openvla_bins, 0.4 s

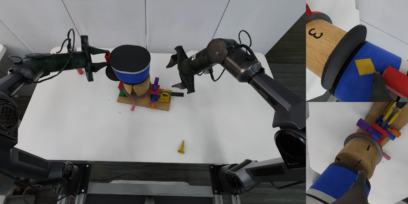R 77 -101 594, -47 14 87, 27 96 -1, 71. L -185 -174 605, 79 -25 56, 7 -87 -50, 39. Camera 765, 2 -44 -90

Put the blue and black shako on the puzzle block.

128 128 128 128 128 128 182 134 131 136 126 127 132 0
